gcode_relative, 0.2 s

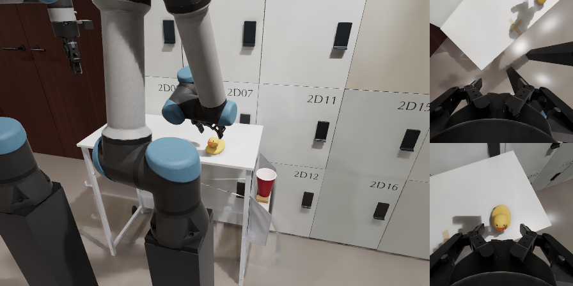R 448 -215 98, 38 -15 -91, -36 -93 0, 85. L 333 246 356, -2 0 -100, -66 -75 2, 85. Camera -460 -460 576, 85 22 -48, 24 -97 -1

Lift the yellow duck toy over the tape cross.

T1 G91 G1 X-0.4 Y-0.1 Z0.0
